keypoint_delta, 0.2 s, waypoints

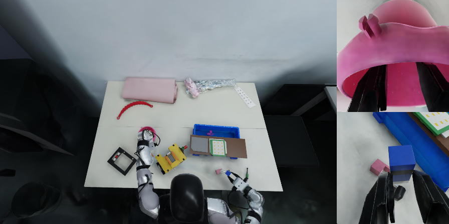R 348 1054 143, -51 48 72, 64 -35 69, 24. L -148 1076 390, -11 94 32, -95 0 -32, 34. Camera 1146, -1 88 47, 100 1 0

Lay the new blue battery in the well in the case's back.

R481483516498500495473500484 L500500500495500498504500501
